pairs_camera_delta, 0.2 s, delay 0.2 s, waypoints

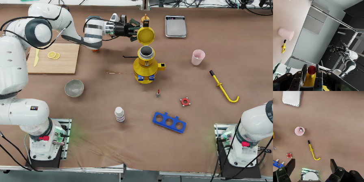R 538 -390 969, 1 52 85, 99 -15 8, 84. L 47 -343 1186, 97 12 -20, -3 -79 -62, 22. Camera 1158, -1 -44 -90

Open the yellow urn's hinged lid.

R: grip=-1 | L: position x=+5 y=+4 z=+5 rotation rx=-2.1 ry=-3.4 rz=-0.9 grip=-22
